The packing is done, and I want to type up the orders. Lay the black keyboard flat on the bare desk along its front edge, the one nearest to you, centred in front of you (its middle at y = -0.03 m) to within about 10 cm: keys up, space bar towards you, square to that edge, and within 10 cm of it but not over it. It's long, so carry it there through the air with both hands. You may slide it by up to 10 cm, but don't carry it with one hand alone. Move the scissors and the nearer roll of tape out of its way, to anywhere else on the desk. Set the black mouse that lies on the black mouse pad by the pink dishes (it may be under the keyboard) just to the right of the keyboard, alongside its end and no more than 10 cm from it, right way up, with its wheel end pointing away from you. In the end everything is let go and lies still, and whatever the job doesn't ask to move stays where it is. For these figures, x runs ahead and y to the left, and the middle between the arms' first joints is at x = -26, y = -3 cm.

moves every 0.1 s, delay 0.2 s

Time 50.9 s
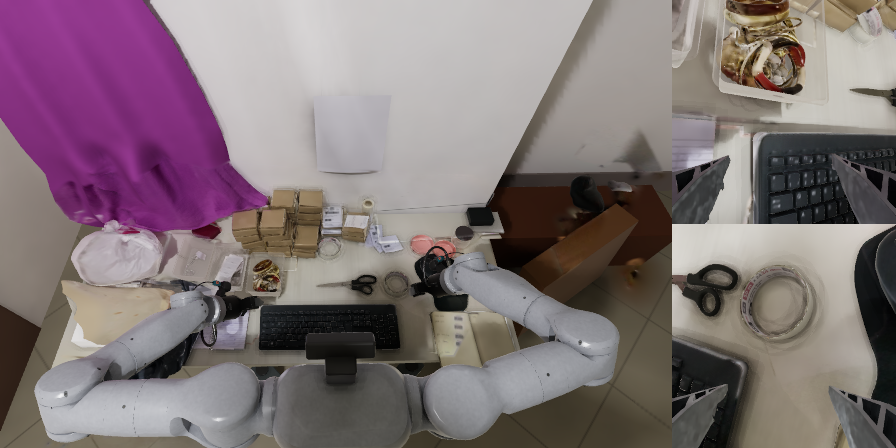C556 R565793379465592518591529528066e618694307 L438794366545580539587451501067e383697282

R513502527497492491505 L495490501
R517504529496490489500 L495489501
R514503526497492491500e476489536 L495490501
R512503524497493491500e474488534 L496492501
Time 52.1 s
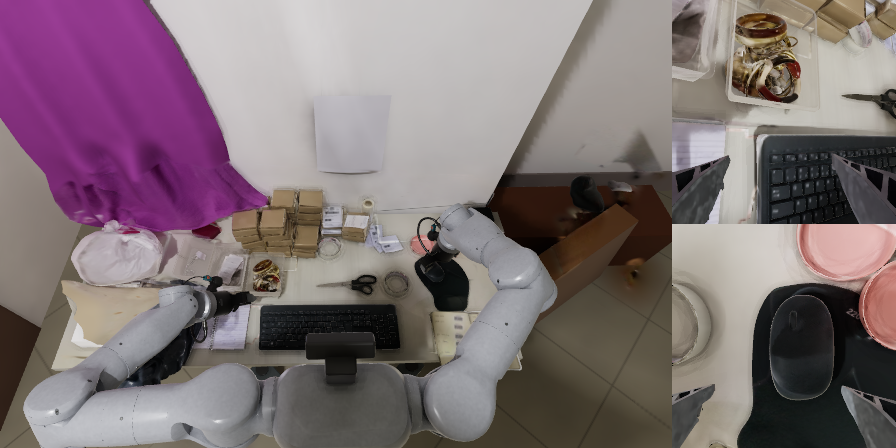C556 R581797403494600501585504552082e595689337 L434786366545580540587451501067e383695276

R502502506499498498500
R502502505499498498500e486498509
R502502505500498498500e486497509
R503500507500497497500
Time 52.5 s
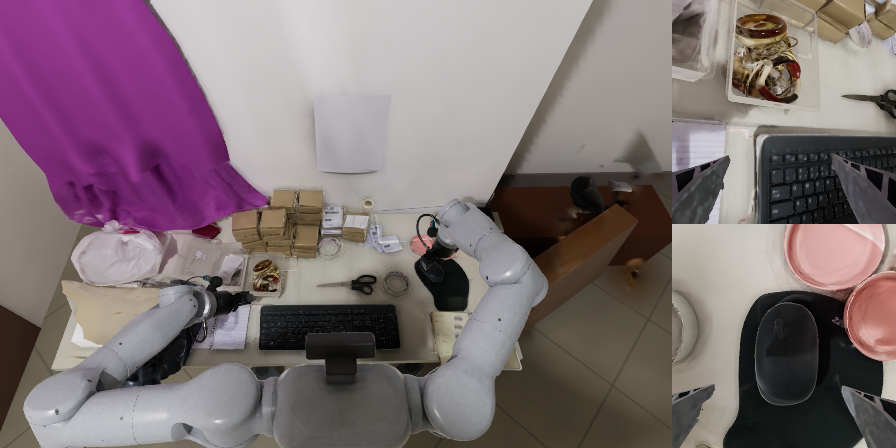C556 R582797405497600500584502554082e591689340 L434786366545580540587451501067e383695276

R501499506
R499500503
hold
hold
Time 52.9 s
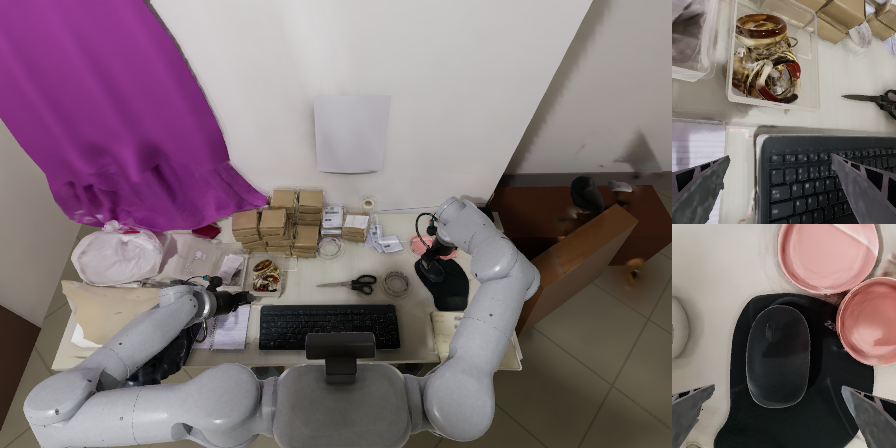C556 R583797407500600500583500556082e587689343 L434786366545580540587451501067e383695276

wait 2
R498512501500501500500
R498524501500503500500
R497531499500503500500
R497531499500503500500
R497527500499502500492
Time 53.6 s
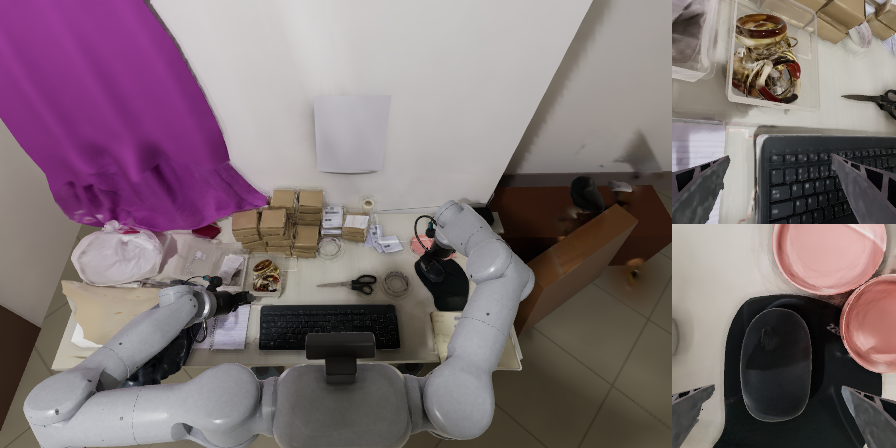C556 R583803407500600501584500554082e585693344 L434786366545580540587451501067e383695276

R498522500499501500492
R498512500500500500460
R498505500500500501463
R498500501500500501477
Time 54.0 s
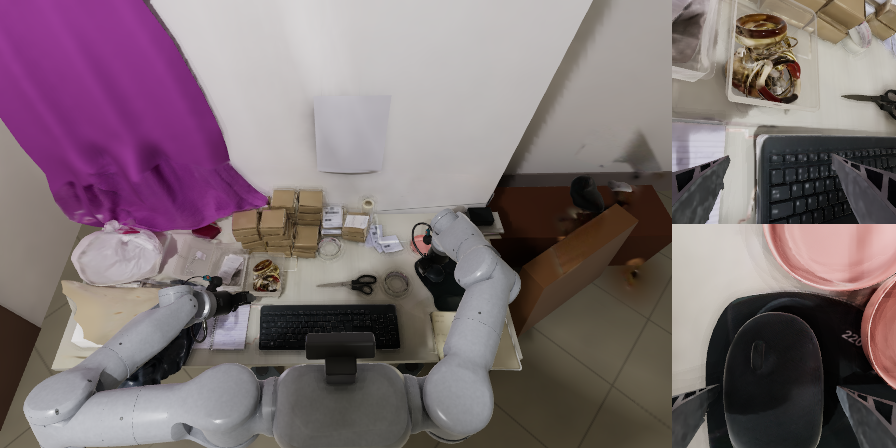C556 R583812407501600500585500552069e582701345 L434786366545580540587451501067e383695276

R499500501500500500486
R499500501500500500486
R499500501500500500486
R499491500
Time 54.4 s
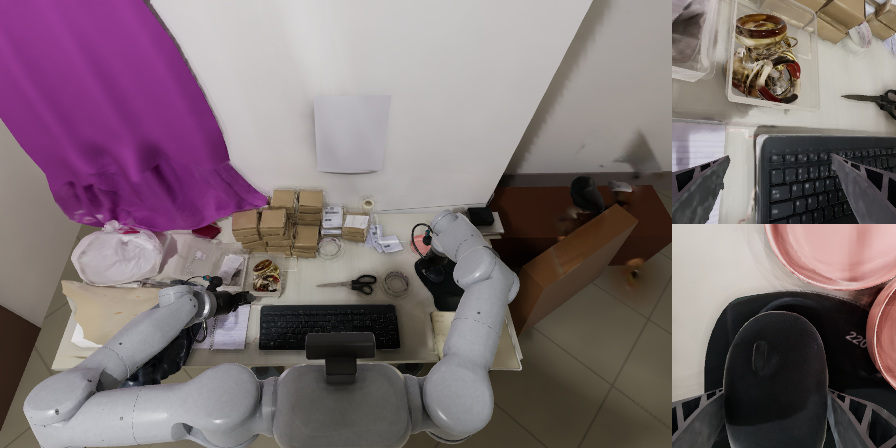C556 R583813407500600500585500552053e582701345 L434786366545580540587451501067e383695276

R499483499
R499471495
R499465490
R499476493e509472494
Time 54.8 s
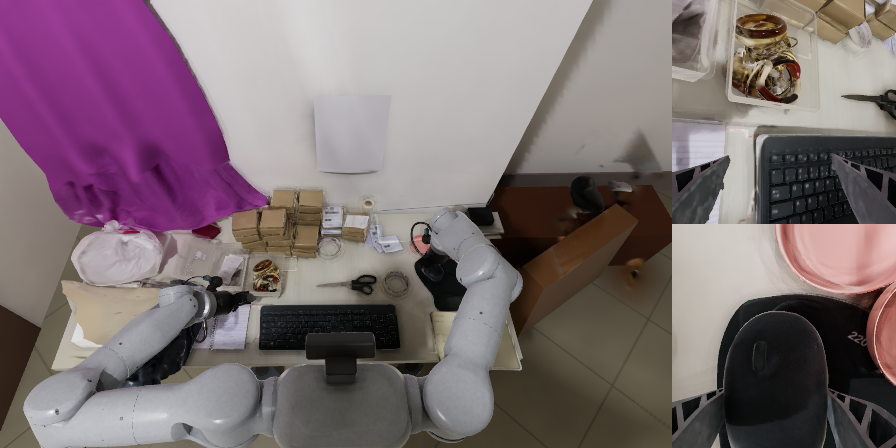C556 R582808406501600499585500553053e584697344 L434786366545580540587451501067e383695276

R501490499e500486499
R503498500
hold
hold
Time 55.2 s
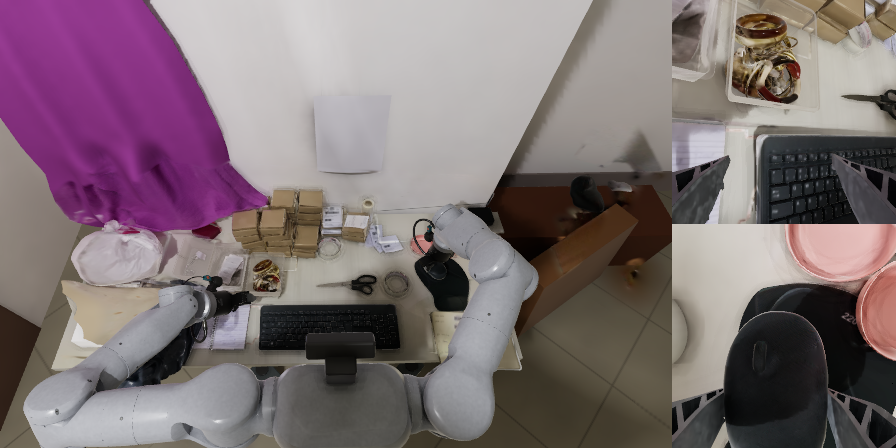C556 R582802404500600500585500552053e587689343 L434786366545580540587451501067e383695276

R494499487501505500490
R488499474500510500490
R486498464499512502490
R486497465500512501490
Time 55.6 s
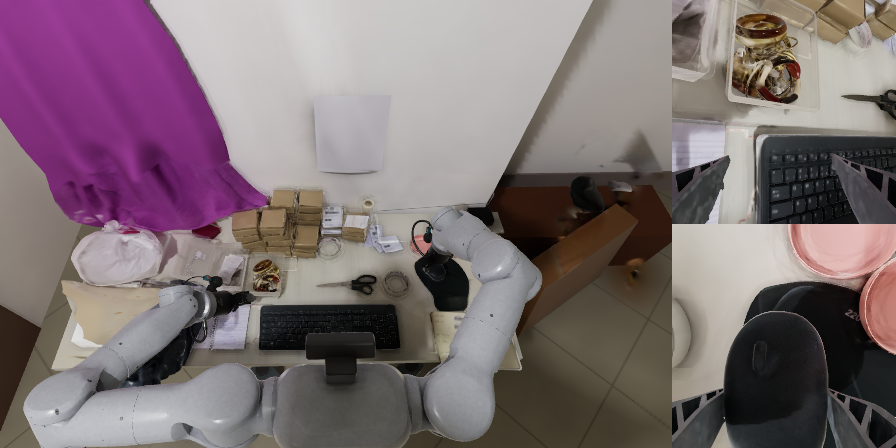C556 R580802401501600501588499548053e589688341 L434786366545580540587451501067e383695276

R487497467500511501490e513484487
R486498468500510501490e509484489
R489497468500511500490
R487498468500511501490
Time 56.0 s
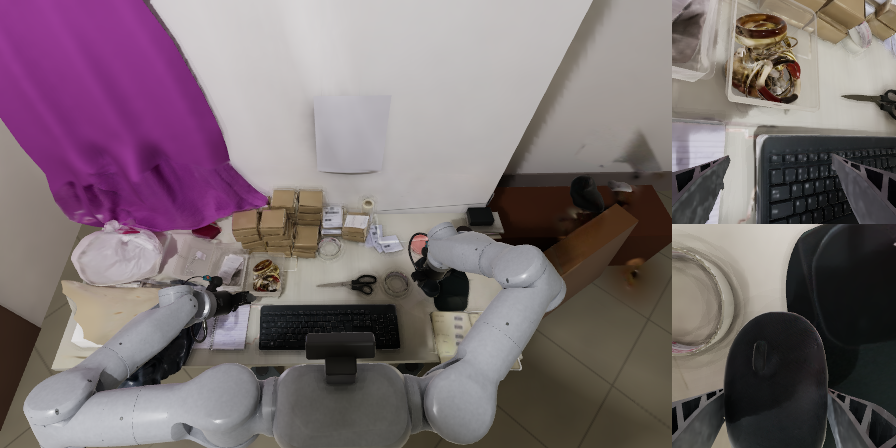C556 R575802387500600500595500532053e597683335 L434786366545580540587451501067e383695276

R487498468500511501490
R486499466499511500490
R487499467499510500490
R487504468500510501490
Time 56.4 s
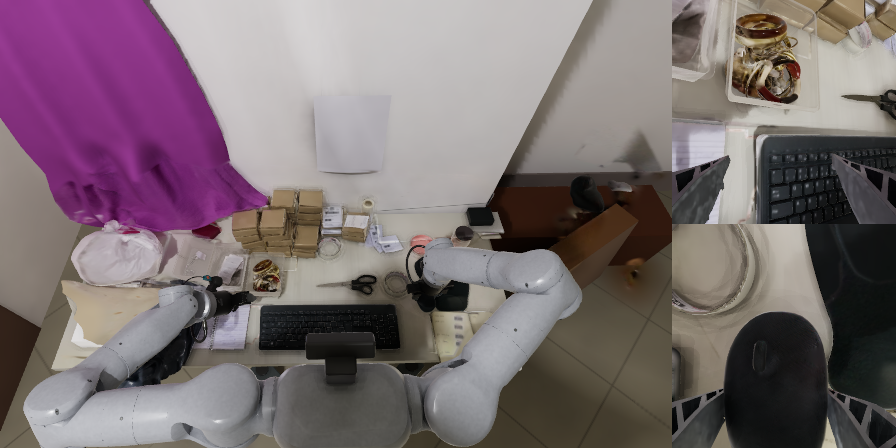C556 R570801375500600500599499516053e601680330 L434786366545580540587451501067e383695276

R488508470500510501490
R490509472499508501490
R493513480499504500490
R495515486
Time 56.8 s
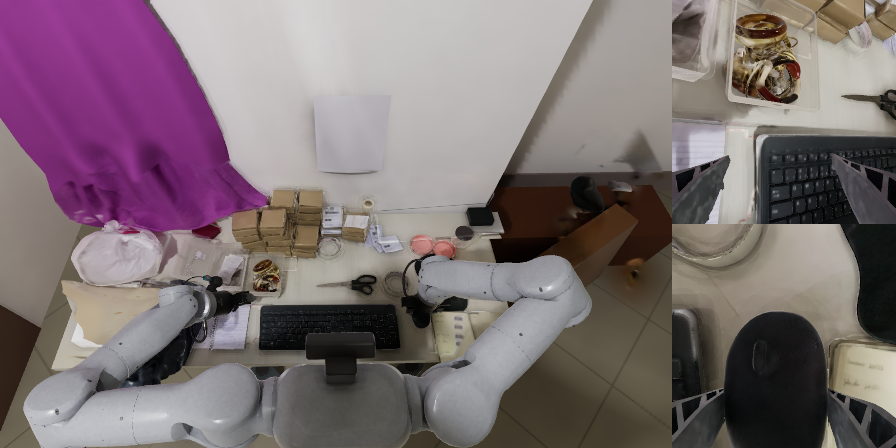C556 R565803363500600501600500502053e604680327 L434786366545580540587451501067e383695276

R496515489499501500490
R496512492
R497510494
R499506497
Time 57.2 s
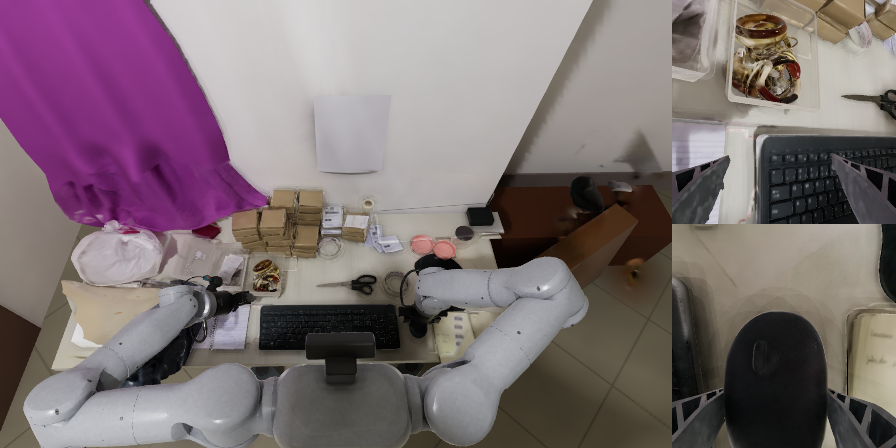C556 R564808358500600500600500499053e604682328 L434786366545580540587451501067e383695276

R500505499
R500505501
R500506500
R500506500
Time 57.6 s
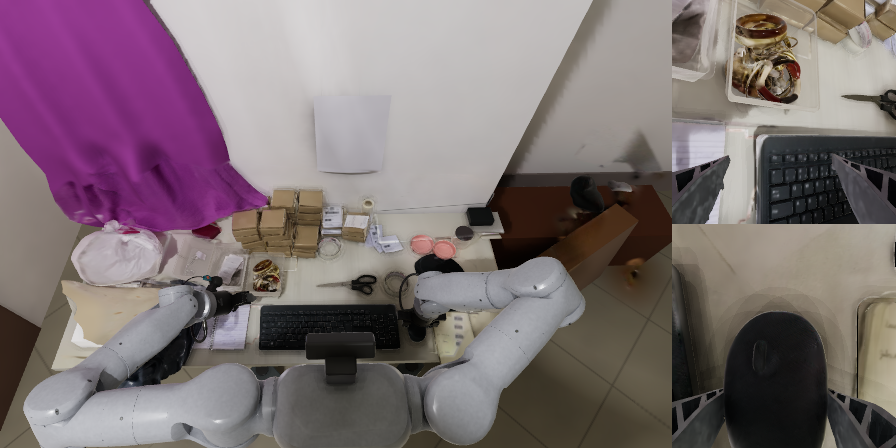C556 R563811356500600500600500499053e603684329 L434786366545580540587451501067e383695276

R500506500
R500504501
R500503501501501500520
R500501502501501500520
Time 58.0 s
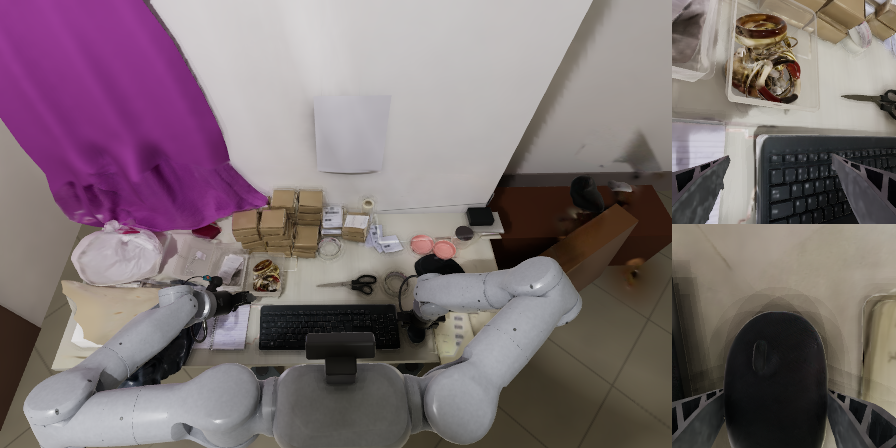C556 R563813356500600499600500499053e603685330 L434786366545580540587451501067e383695276

R500501500500500500514
hold
hold
hold
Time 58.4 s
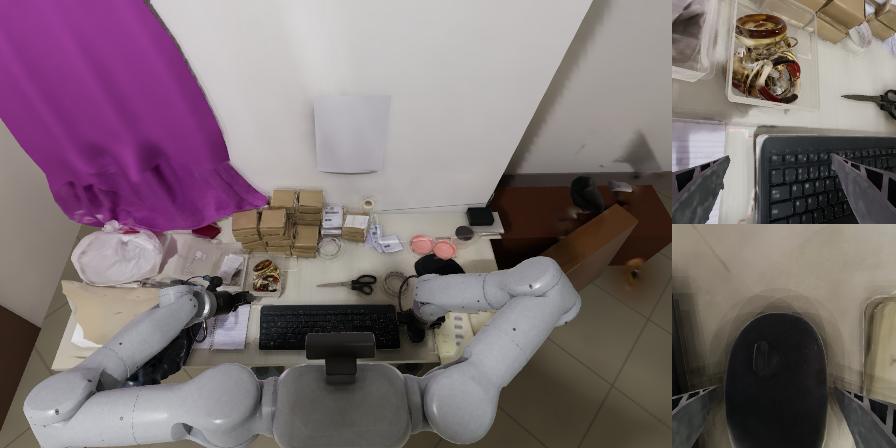C556 R563813356500600500600500498071e603685330 L434786366545580540587451501067e383695276

hold
R500490500
R500481500
R502466501
R504457501
R509453503
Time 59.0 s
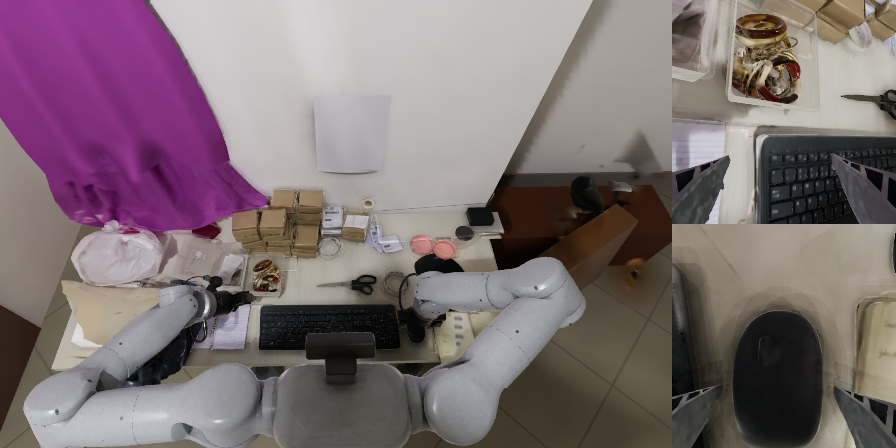C556 R563808356501600500600499499071e604683327 L434786366545580540587451501067e383695276

R513453503
R512462503
R509471503
R505486501
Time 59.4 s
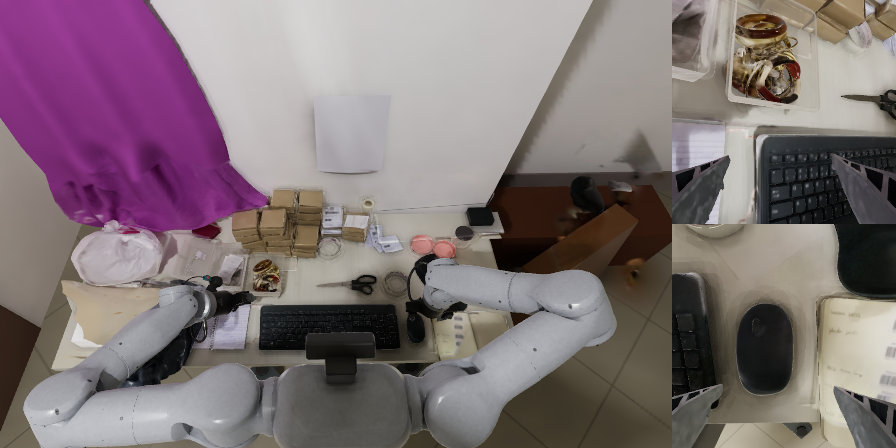C556 R568791356501600499600499499071e610675317 L434786366545580540587451501067e383695276

R500495501
hold
Re503504497
Re503504497
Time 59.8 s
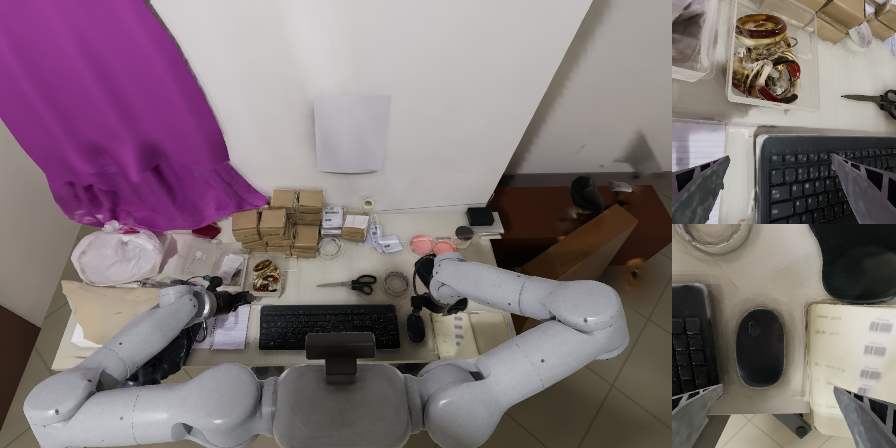C556 R569786357500600500600500498071e613674311 L434786366545580540587451501067e383695276

R499501499
R499500499
hold
hold
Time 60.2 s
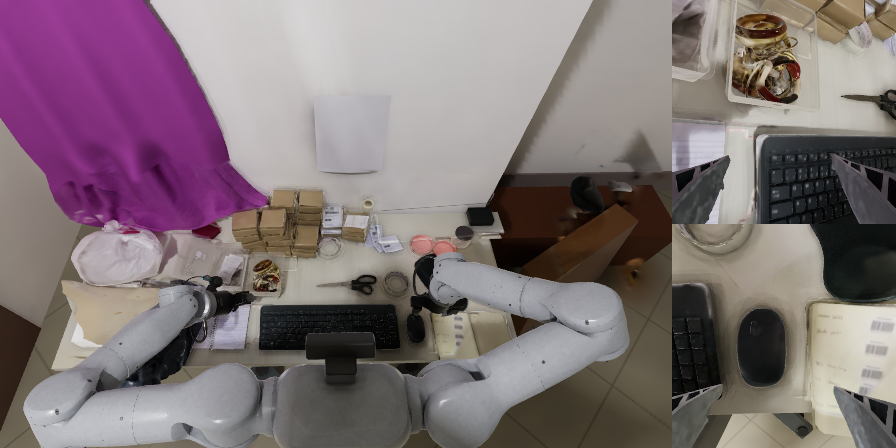C556 R569786356500600500600500498071e613674311 L434786366545580540587451501067e383695276

hold
hold
hold
hold
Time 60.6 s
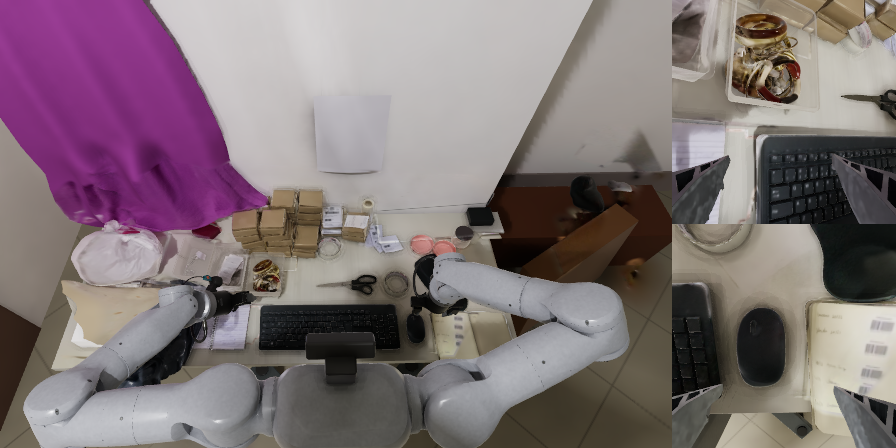C556 R569786356500600500600500498071e613675311 L434786366545580540587451501067e383695276

hold
hold
hold
hold
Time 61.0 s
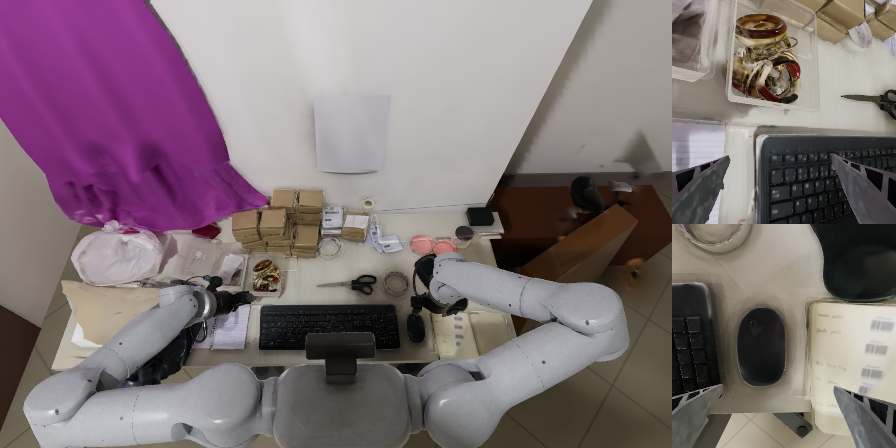C556 R569786356500600500600500498071e614675311 L434786366545580540587451501067e383695276

hold
hold
hold
hold
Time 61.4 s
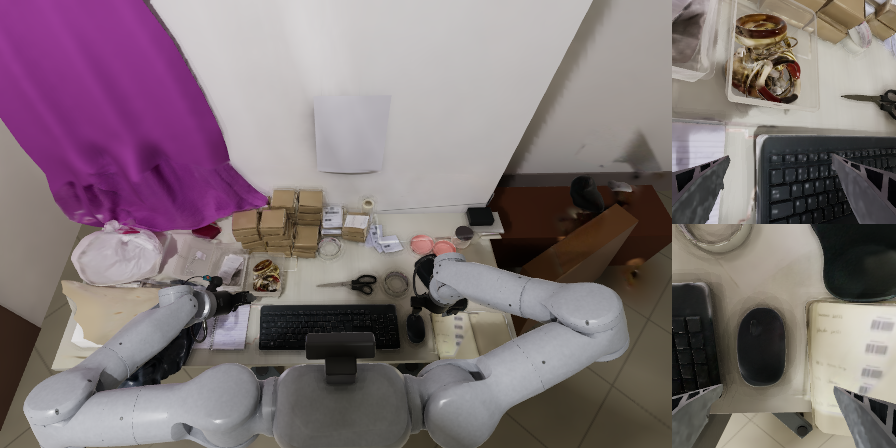C556 R569786356500600500600500498071e614675311 L434786366545580540587451501067e383695276

done
